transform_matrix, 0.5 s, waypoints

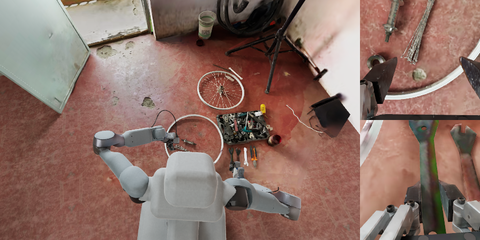R 272 -403 48, 68 0 -74, 0 -100 -1, 21. L 355 85 179, 0 -37 -93, -100 0 0, 75. Camera -21 31 1557, 40 2 -92, 6 -100 0
right matrix: 0.736 -0.004 0.677 0.272 -0.009 -1.000 0.004 -0.403 0.677 -0.009 -0.736 0.048; gripper: 0.021
left matrix: 0.003 -1.000 -0.003 0.355 -0.928 -0.002 -0.372 0.085 0.372 0.004 -0.928 0.179; gripper: 0.075

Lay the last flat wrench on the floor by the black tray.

right matrix: 0.736 -0.003 0.677 0.272 -0.008 -1.000 0.004 -0.402 0.677 -0.009 -0.736 0.032; gripper: 0.000
left matrix: 0.003 -1.000 -0.003 0.355 -0.928 -0.002 -0.373 0.085 0.373 0.004 -0.928 0.179
